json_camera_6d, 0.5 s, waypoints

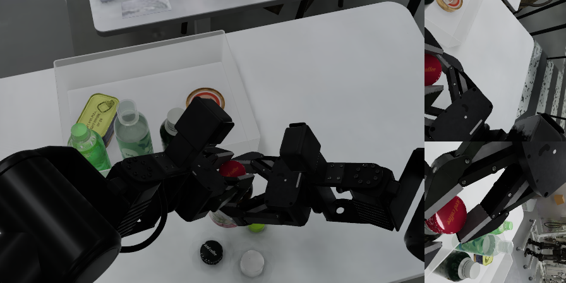R 24 67 772, -86 -1 51, 30 -81 50, 65. L 29 42 729, 59 -8 80, 62 67 -39, 38. Camera 867, 0 -52 -85
{"right": {"position": [0.024, 0.067, 0.772], "rotation": [-0.409, -0.580, -0.705, 0.298, -0.815, 0.497], "gripper": 0.065}, "left": {"position": [0.029, 0.042, 0.729], "rotation": [0.510, -0.734, -0.449, 0.625, 0.675, -0.393], "gripper": 0.038}}

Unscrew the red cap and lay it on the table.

{"right": {"position": [0.025, 0.068, 0.769], "rotation": [-0.392, -0.612, -0.687, 0.382, -0.787, 0.484], "gripper": 0.051}, "left": {"position": [0.030, 0.040, 0.720], "rotation": [0.462, -0.781, -0.420, 0.699, 0.612, -0.370], "gripper": 0.023}}
